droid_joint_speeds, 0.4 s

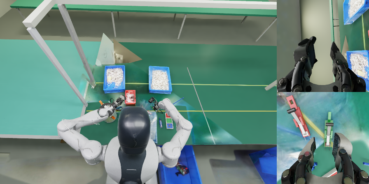R joints -16 -50 5 -63 -21 -21 46, 552 -232 79, 27 30 -91, 74 -67 0, 37. L joints 5 -30 16 -108 110 25 -9, 514 101 348, 71 -71 0, 4 4 -100, 28. Camera -108 -20 1408, 55 -1 -84, 2 -100 2

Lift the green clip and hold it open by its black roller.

[-0.10, -0.04, 0.11, 0.09, -0.09, 0.01, -0.02, 0.69, 0.00, 0.00, 0.00, 0.00, 0.00, 0.00, 0.00, 0.77]
